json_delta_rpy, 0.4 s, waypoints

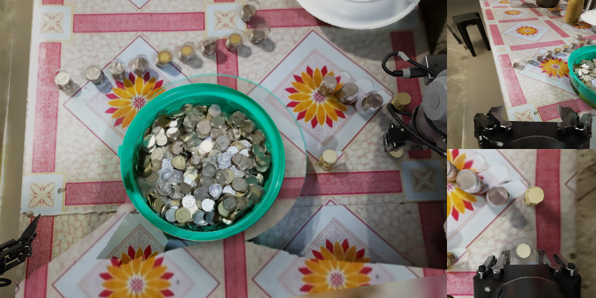R 424 -335 16, 9 0 -100, 5 -100 0, 38. L 296 323 119, 78 -22 -59, -26 -97 2, 88. Camera 115 -11 989, 31 0 -95, -1 -100 0

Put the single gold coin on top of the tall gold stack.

{"right": {"position": {"x": 0.4, "y": -0.8, "z": -7.8}, "rotation": {"roll": -0.1, "pitch": 0.1, "yaw": -0.1}}}
